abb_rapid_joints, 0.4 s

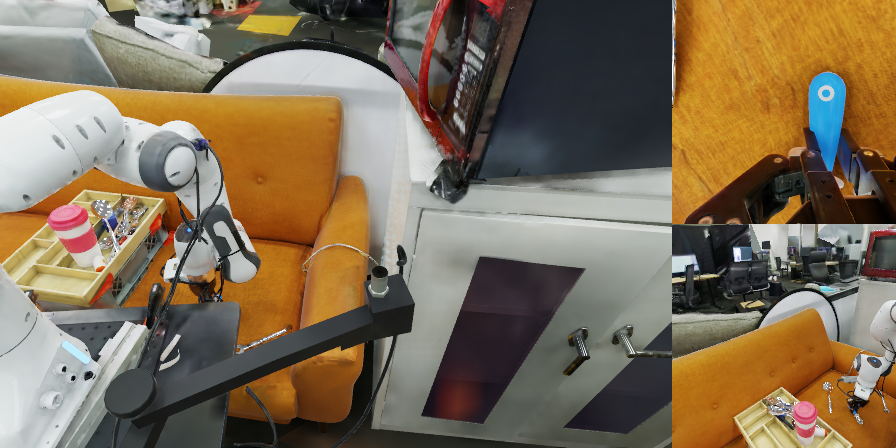R joints -29 90 1 -78 -145 192 -23, 400 -122 69, 8 11 -99, -67 -73 -13, 20. Camera -339 -469 1073, 73 -4 -68, -6 -100 0
MoveAbsJ [-29.4,90.3,0.9,-78.4,-144.6,192.5,-23.4], vmax, fine, tool0;
g_MoveTo 19.6;

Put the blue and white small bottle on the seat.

MoveAbsJ [-28.3,90.4,-0.2,-78.0,-143.7,194.1,-23.7], vmax, fine, tool0;
g_MoveTo 0.0;
